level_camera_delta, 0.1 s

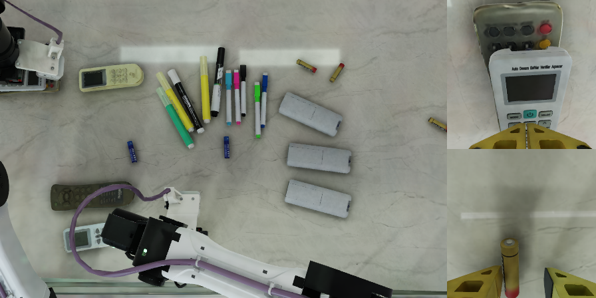R -79 831 -22, 4 100 -3, 100 -4 0, 27. L -407 782 306, -20 98 -2, 1 -2 -100, 0. Camera 847, -1 98 20, 100 1 0

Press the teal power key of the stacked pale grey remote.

R570459536502510503501 L497503499
